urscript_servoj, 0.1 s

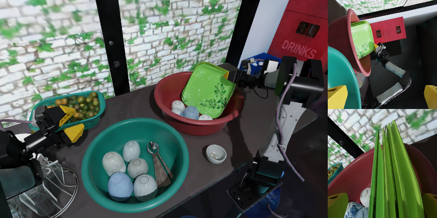R joints -47 113 71 10 -70 6, 425 -534 179, 88 44 -17, 26 -76 -59, 77. L joints 4 101 47 75 77 -100, 379 176 262, 29 -95 7, -19 2 98, 81. Camera -87 117 651, 65 -36 -67, -48 -88 0
servoj([-0.8218, 1.9769, 1.2340, 0.1675, -1.2272, 0.0963]) # right
rq_move(45) # right
servoj([0.0729, 1.7700, 0.8222, 1.3048, 1.3383, -1.7485]) # left
rq_move(36) # left

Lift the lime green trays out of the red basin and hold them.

servoj([-0.8263, 1.9889, 1.2428, 0.1694, -1.2295, 0.0949]) # right
rq_move(153) # right
rq_move(33) # left
